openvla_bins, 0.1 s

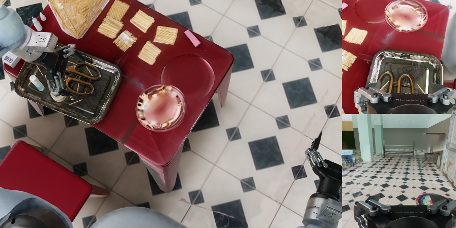R 432 64 1076, 40 -78 47, 91 39 -13, 103. L -260 -97 1213, 42 34 84, -25 93 -26, 103. Camera 1210, 0 -27 -96

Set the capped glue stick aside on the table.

128 128 128 128 128 128 255 112 126 124 130 121 128 255
